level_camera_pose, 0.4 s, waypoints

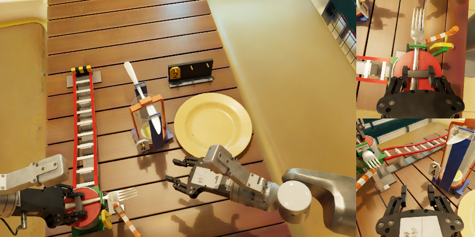R -4 664 241, -88 30 36, 38 0 93, 35. L -210 644 161, 62 77 15, 33 -9 -94, 34. Camera 809, 0 87 50, 100 0 0
R499666310412530536538500593035 L448661290562577515533491406034

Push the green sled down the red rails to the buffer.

R499666310412530536538500593036 L447660291562577515533492406000
